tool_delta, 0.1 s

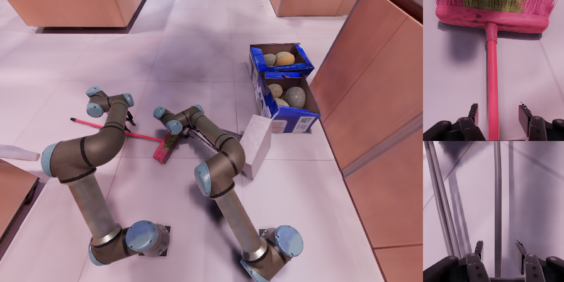R -119 977 719, 55 82 13, -59 50 -64, 43. L -541 943 742, 35 93 -9, -26 0 -97, 56. Camera 1058, 0 83 56, 100 0 0

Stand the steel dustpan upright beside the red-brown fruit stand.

R496500527500500500492 L500500500500500500499
